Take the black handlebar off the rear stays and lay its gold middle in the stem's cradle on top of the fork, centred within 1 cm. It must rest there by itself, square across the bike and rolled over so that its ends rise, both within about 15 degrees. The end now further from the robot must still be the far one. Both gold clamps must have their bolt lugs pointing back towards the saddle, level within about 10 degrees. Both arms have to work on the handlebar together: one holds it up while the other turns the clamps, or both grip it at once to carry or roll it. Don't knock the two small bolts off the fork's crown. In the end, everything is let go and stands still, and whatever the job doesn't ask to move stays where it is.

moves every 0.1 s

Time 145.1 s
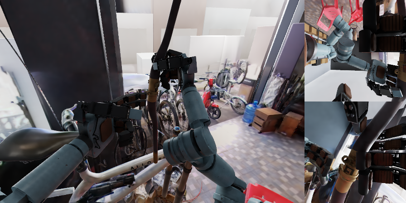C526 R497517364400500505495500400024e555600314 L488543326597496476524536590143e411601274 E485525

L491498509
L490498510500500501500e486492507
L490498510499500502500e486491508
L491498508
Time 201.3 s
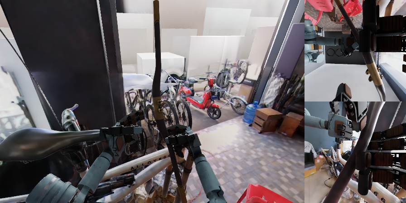C525 R511592360402522505487465407026e577630267 L486575354597481484522533592142e407615261 E485525

R513499503501504497490 L500504492
R513499503501504497490 L499504493499500502500
R513500503500504497490 L499504493498499503500
R512500503500504497490 L499503494
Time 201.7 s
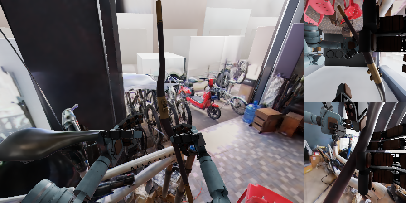C525 R517592361404526511480467408026e578630266 L485577350598484485520535591142e406616260 E485525

R511500503501504497490 L501502495500500502500
R512501504501504497490e506500505 L502503495499500503500
R513500504500503497490e506500505 L502503495499500502500
R513500504500503496490 L501503496499499502500
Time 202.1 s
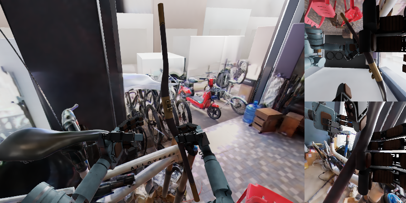C525 R522593363407531517473468409026e580630267 L486578348598487485518537591142e405617259 E485525

R513500504500504497490 L501504496499499503500
R513500504501504497490 L502504495
R513500504501504497490 L502503495499500502500
R509501503500502498490 L501502497
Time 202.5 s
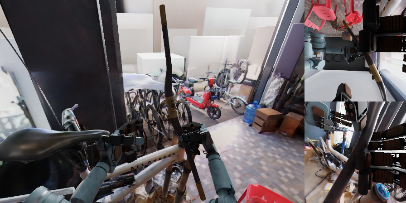C525 R527593365409535522467470411026e581631268 L486580347599491487516539591142e405617258 E485525

R508501503500502498490 L501501498500500502500
R511501504500503497490 L502503498500499503500
R513501505500504496490 L503504498499499502500
R513501505500504496490 L503503497499500502500
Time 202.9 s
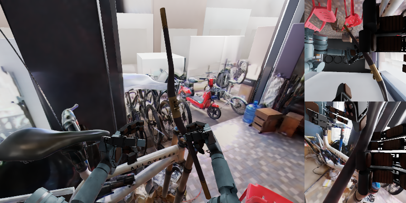C525 R532594366412540526461472412026e582631268 L487582346599494487514541590142e406617258 E485525

R512501505500503497490 L502503497499500503500
R512501505500503497490 L503503498
R513501505501504496490 L503503498499499502500
R509500503501502498490 L502502498
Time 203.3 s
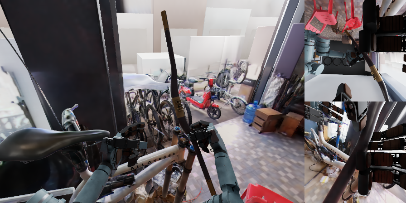C525 R537594368416544531455475414026e584631269 L488584345599498488512542590142e407617258 E485525

R508502503500502498490 L502502499499500502500
R511502504499504496490 L502504499499500503500
R512502505499504496490 L502504499499499503500
R512502505500504496490e507500507 L502504499
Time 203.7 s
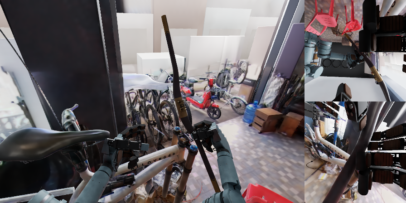C525 R542595370420549535449477417026e585631270 L489585344599502489509544589142e408617258 E485525

R513503504500504495490e508500507 L503504499500500502500
R513502504500503496490 L503505499499499503500
R509501504500502498490 L502503499
R509502503499503497490 L502503499499500503500
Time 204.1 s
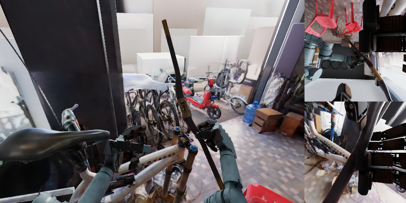C525 R547597372425554538444479419026e587631272 L490587344599505490507545589142e409617258 E485525

R511503503499505495490 L501505500499500504500
R512503504499505495490 L501505501499499503500
R512504504499505495490 L502506501499499504500
R511503504499505495490 L502506500499499504500
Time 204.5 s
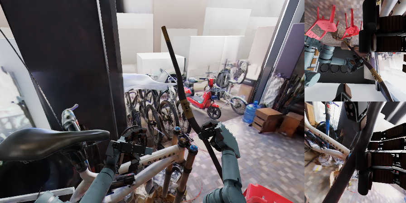C525 R552598374433560543437483424026e587631273 L491590344599511491503547588142e410616259 E485525

R511505503498506494490 L501507501498499504500
R512505502498507493490 L501509502498499505500
R511505501497507493490 L501508503498499505500
R508504501498505495490 L501506502499500503500
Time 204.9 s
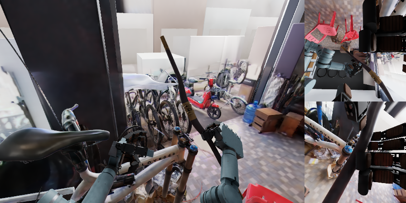C525 R558601374444569547428488432026e585631274 L491594345598518492498550587142e411615260 E485525

R506504500498505496490 L500506502499499503500
R506505499497506494490 L499509503498499505500
R505504499497505494490 L500508503498499505500
R505504499497505495490 L500506503499499504500
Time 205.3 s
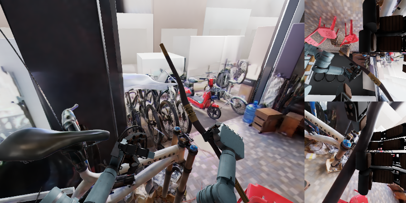C525 R560603374453575548422491438026e583631275 L491597346597524492494552585142e412614261 E485525

R503502499498503498490 L500503501
R502502499498503497490 L500501501
R503504498497505495490
R502504498496505495490
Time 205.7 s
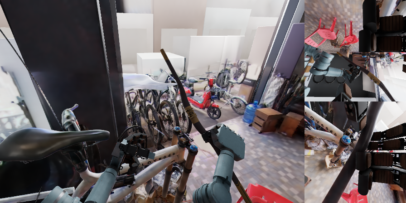C525 R562604373463580547417494444026e580630276 L491598346596525492493552585142e412614261 E485525

R502503499497504496490
R502501499498503497490
R502502498497503496490
R501502498496504496490
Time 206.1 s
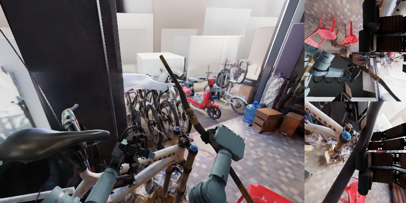C525 R563606372470584545414497449026e577629277 L491598346596525492493552585142e412614261 E485525

R501502499496503497490
R500502499497502497490e497498506
R501502499498503497490
R501501499498503497490
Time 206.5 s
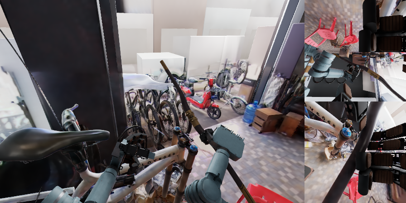C525 R564607372477588542412499453026e575629279 L491598346596525492493552585142e412614261 E485525

R500501499498502498490
R500500500497501498490
R501501499496502497490
R500501499496503497490
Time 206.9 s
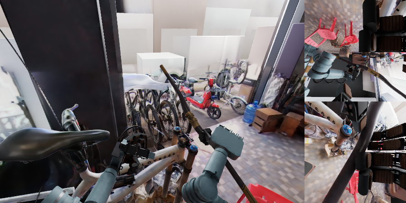C525 R564607371481590539411500455026e573628281 L491598346596525492493552585142e412614261 E485525

R500501499495502496490
R500501499496502497490
R500500500497502498490e499497510
R500501500493502495490e496495515
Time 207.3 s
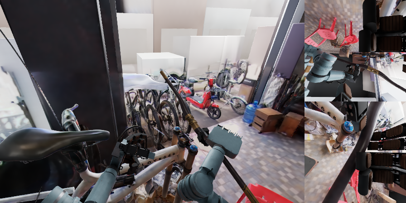C525 R564608371488594531409502459026e569626284 L491598346596525492493552585142e412614261 E485525

R500501500489503492490
R499500500492503495490
R499499501491503495490
R500500501486503492490
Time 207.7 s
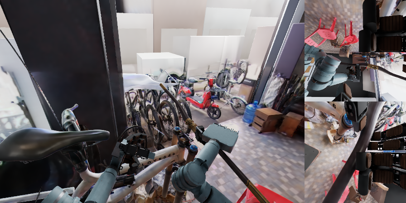C525 R565609371501599514407506463026e565623289 L491598346596525492493552585142e412614261 E485525

R499499501493502496490e496492516
R498499501e503497509
R500499500
hold
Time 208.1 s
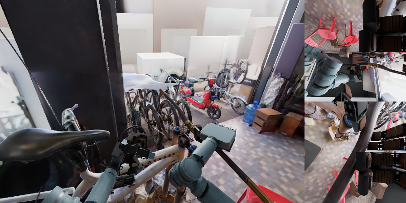C525 R564609371502599511407506463026e564622292 L491598346596525492493552585142e412614261 E485525

hold
R500504500499499498490
R500508501498498496490
R500509500498498495490
R500508500498498496490
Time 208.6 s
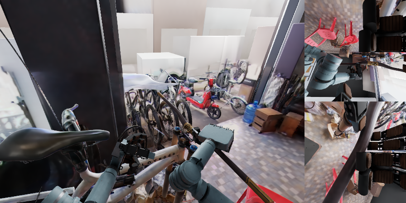C525 R563612371507599508409510461026e566623292 L491598346596525492493552585142e412614261 E485525

R500505500e507501504
R501505500e507500505
R501505500500500499490
R500505500
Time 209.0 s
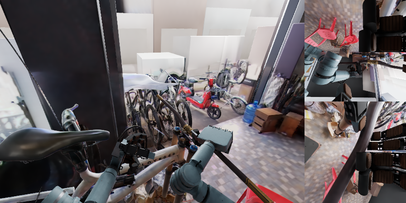C525 R563614371508599508409511460026e568623292 L491598346596525492493552585142e412614261 E485525

R500504500
R501504500
R500504500
R500503500
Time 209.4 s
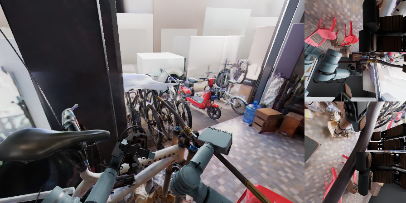C525 R564616371509599508409511460026e568624291 L491598346596525492493552585142e412614261 E485525

R500503500
R500503500
R500503500
R500503500
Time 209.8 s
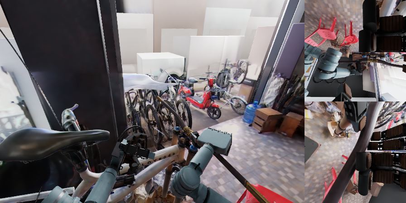C525 R563617371508599508409511460026e569624291 L491598346596525492493552585142e412614261 E485525

R500502500e505499504
R500502500e505499504
R501501500
R501502499
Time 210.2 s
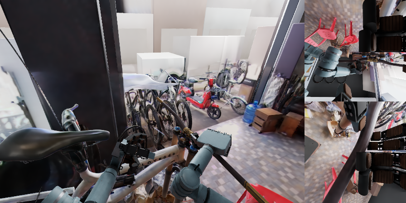C525 R564618371509599508409511460026e570624292 L491598346596525492493552585142e412614261 E485525

R500502500
hold
R500501500
R500502500
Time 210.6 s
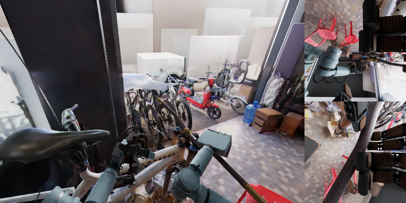C525 R563619371509599508409511460026e570624291 L491598346596525492493552585142e412614261 E485525

R501502500
R500502500
R500502499
hold
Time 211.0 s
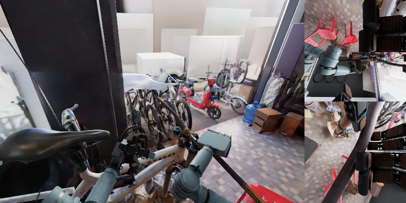C525 R563620371508599508409511460026e570624291 L491598346596525492493552585142e412614261 E485525

hold
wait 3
R500497500 L501498501502502504500
R500494500 L503497503504504509500
R500493500501500500490 L503496505506505510500
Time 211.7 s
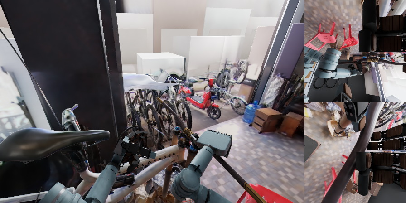C525 R564619371509599508409512460026e570624292 L492597347594534490492547588142e410612264 E485525

R500492501 L503496505506505510500
R500492501501500501490 L502496506506505511500
R500491500 L503496506507505511500
R499488500501499500490 L503497506507505512500
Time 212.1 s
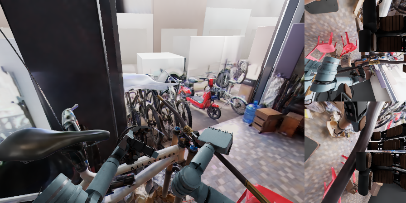C525 R564615371509599509409512460026e570623293 L494596349585551487493537593142e407607269 E485525

R498486500 L503497506507506513500
R498486499501498501490 L502497505506505511500
R497486499500497501490 L502499505505504509500
R497488500500497501490 L503499504505504508500
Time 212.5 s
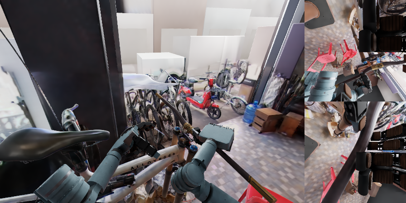C525 R564610371509599509410512457026e569623294 L495595351574565486495527596142e404602273 E485525

R496487500500495501490 L502499504505504508500
R495487499499493500490 L502500505505504509500
R495488499499493501490 L502500504505504509500
R495491500499492501490e506499504 L503501505506505510500
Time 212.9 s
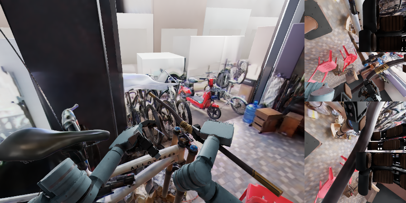C525 R561605370507599508415510447026e569622294 L496596353563576486498519598142e402597277 E485525

R493493500499491501490e508501503 L503503506507506512500
R493495500499490500490 L503503506507506513500
R492497500499490501490 L503504506507506513500
R491499500499491501490 L504504506507505512500
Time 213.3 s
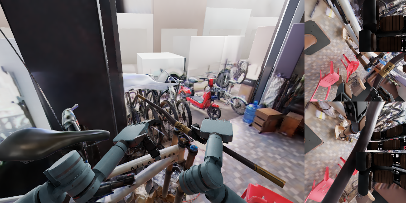C525 R558603370505600507423508436026e572623295 L498598355548587490504510599142e400591280 E485525

R491498500499492500490 L503504505506504510500e503496502
R494499500499494500490 L502503504504503507500e503501500
R494499501500495501490 L502503503502503505500
R494499501500495500490 L502503502503503506500
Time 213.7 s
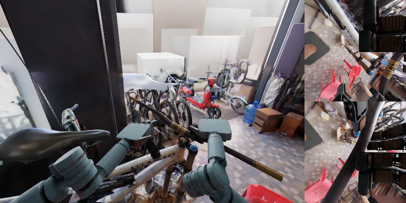C525 R554602371504600506431507428026e573624294 L499600357535594494509503600142e401589281 E485525

R494499500499495500490 L501503502503502506500
R494499500499496501490 L502503502503502505500e503503499
R496499501500497501490 L501501502502502503500e504507497
R497500501500497500490 L501502501500502502500
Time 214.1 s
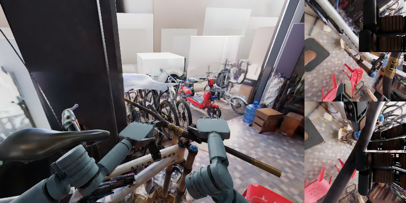C525 R552602371503600506436506424026e574624294 L499601358527596496513500599142e402589281 E485525

R497500500500497500490 L501502502501501503500
R496499500500497500490 L501501502502501503500
R496500501 L501502501502501502500
R497500501500498500490 L500501501501501502500e503506497
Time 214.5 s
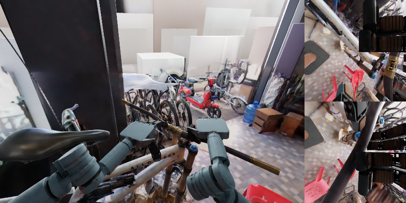C525 R550603371503600505439506421026e574624294 L499602359523597499514498599142e402588281 E485525

R497499500 L500501501501501502500e503505498
R498499500499498500490 L501501501501501501500
R498499500 L501501501
R497499500500498501490 L501501501501501502500
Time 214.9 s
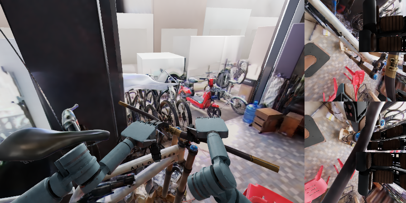C525 R549602371503600505441506419026e575624294 L500602359521598499516497599142e403589281 E485525

hold
L500500501501500501500e503506497
L500501501501501502500e504506497
L501502500500501502500
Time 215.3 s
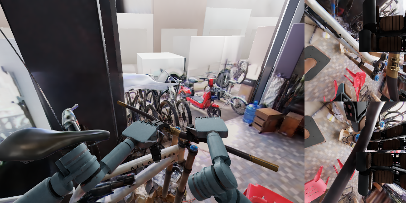C525 R549602371503600505442505419026e575624294 L500603359518598501518496598142e404590281 E485525

L501502501501501502500
L501502501502502503500
L501501501501501503500
L501501502501501503500
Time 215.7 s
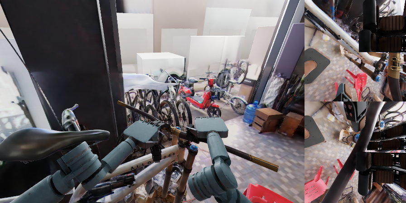C525 R549602371503600505442505419026e575624294 L500604360514599502520495598142e404589281 E485525

Le502504498
Le502507497
hold
hold
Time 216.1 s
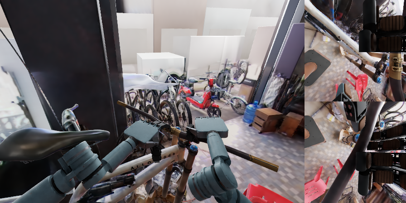C525 R549602371503600505442505419026e575624294 L500604360512599503520495598142e405589281 E485525

hold
hold
hold
hold
L502501500
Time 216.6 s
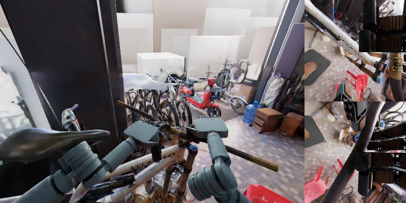C525 R549602371503600505442505419026e575624294 L500604360512599503520495598142e405589281 E485525

L505502501500500499500
L506502501499500498500
L504502500
L504502500499499499500
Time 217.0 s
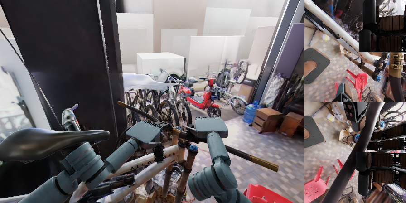C525 R549602371503600505442505419026e575624294 L503605360514599502520495598142e407590280 E485525

L503502501e507507496
L503502500499500499500
L503502500
L502502501499500499500
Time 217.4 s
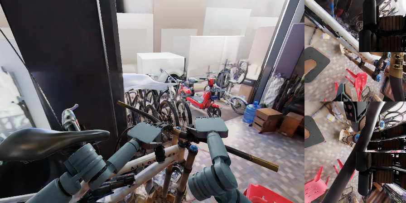C525 R549602371503600505442505419026e575624294 L504606360515599501519496598142e409592279 E485525

L502502500
L502502500
L502501501500499499500
L501501501
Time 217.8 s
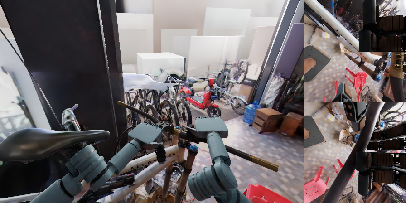C525 R549602371503600505442505419026e575624294 L505607361516599500519496598142e410593278 E485525

hold
L500502500
L500502500
L501502501
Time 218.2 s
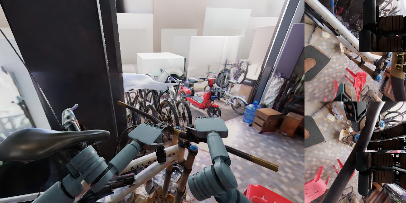C525 R549602371503600505442505419026e575624294 L505608361517599500519496598142e411594278 E485525

L501502501
hold
L500502500
L499502500
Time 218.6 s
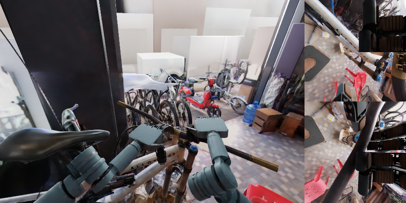C525 R549602371503600505442505419026e575624294 L505608361517599500519496598142e411594278 E485525

L500502500
hold
hold
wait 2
L499500499
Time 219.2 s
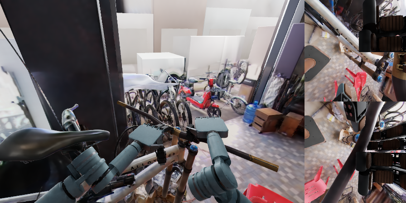C525 R549602371503600505442505419026e575624294 L505609361517599500519496598142e411594278 E485525

L498500499499500500500
L498501499
L498501499
L498501499
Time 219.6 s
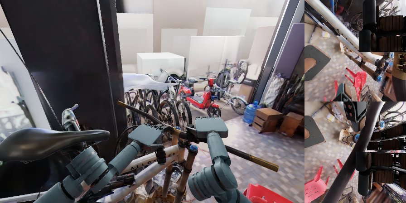C525 R549602371503600505442505419026e575624294 L505609361517599500519497598142e411594278 E485525

hold
L499501499
L499502500
hold
